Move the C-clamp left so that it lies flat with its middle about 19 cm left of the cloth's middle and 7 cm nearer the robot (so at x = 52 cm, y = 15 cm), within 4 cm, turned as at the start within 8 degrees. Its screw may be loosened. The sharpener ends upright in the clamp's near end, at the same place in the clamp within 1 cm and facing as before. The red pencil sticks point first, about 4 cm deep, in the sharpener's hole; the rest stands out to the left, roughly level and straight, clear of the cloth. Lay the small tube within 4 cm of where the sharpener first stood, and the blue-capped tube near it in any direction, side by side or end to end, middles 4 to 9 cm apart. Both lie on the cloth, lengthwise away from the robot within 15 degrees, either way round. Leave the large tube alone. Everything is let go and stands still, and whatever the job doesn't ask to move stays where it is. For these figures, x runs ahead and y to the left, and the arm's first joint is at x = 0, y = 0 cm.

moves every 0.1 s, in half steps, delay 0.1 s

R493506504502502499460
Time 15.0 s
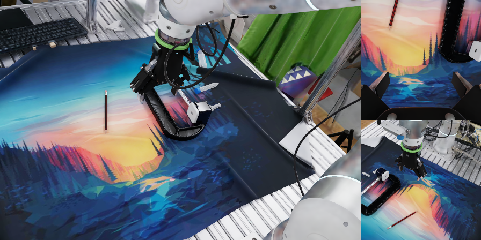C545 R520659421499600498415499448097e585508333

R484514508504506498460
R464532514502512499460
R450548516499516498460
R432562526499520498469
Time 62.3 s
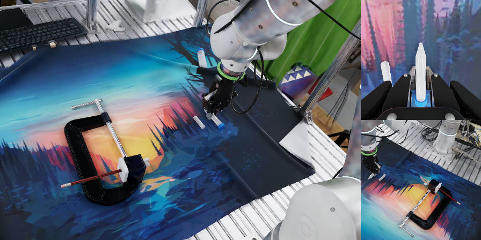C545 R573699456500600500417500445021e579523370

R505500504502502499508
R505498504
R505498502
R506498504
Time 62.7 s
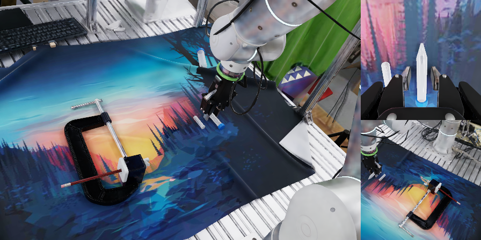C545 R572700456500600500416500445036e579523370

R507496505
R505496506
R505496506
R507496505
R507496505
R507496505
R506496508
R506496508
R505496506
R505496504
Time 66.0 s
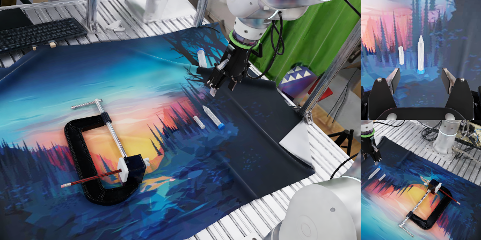C545 R573671456500600500417500444070e586513352

R504496503
R504498503
R505498502
R505498502
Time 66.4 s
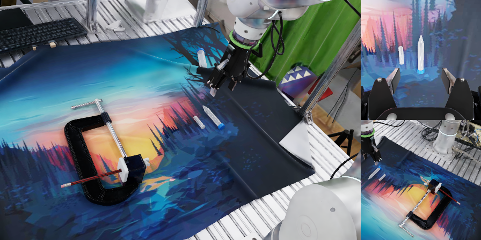C545 R573671456500600500417500445070e586513352

R504498503
R503498501
R503498501
R504498503
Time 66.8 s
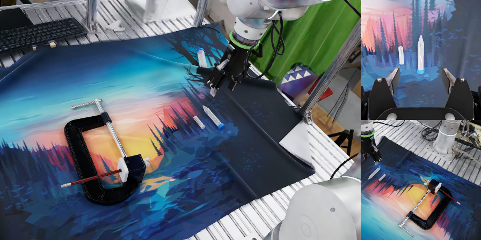C545 R573671456500600500417500445070e586513352

R504496503
R503498501
R503498501
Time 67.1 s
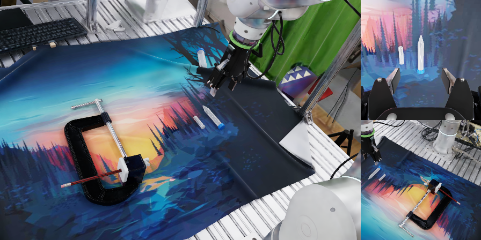C545 R573671456500600500417500445070e586513352

R504498503
R504498503
R503498501
R503498501
R504496503
R504498503
R503498501
R503498501
R504498503
R504496503
R503498501
R503498501
R504498503
R504498503
R503498501
R503498501
R504496503
R504498503
R503498501
done
